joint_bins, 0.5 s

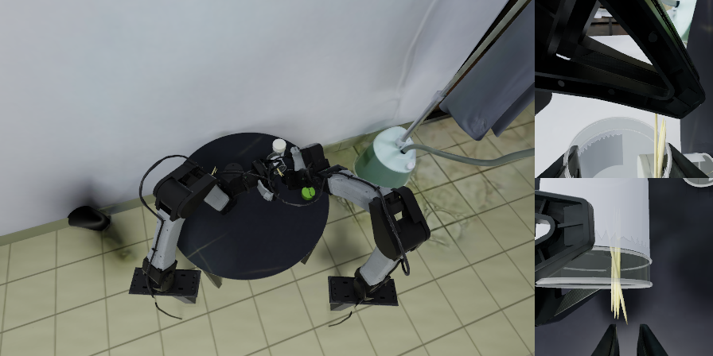R joints 29 98 59 -14 -17 14, 346 -60 86, 35 54 -77, 44 -82 -37, 14. L joints -34 124 47 74 23 91, 383 -30 106, 54 -84 -5, -3 4 -100, 48. Camera -159 5 962, 50 0 -87, 4 -100 2

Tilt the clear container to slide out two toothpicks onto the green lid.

128 131 132 127 128 128 33 128 128 128 128 128 128 111
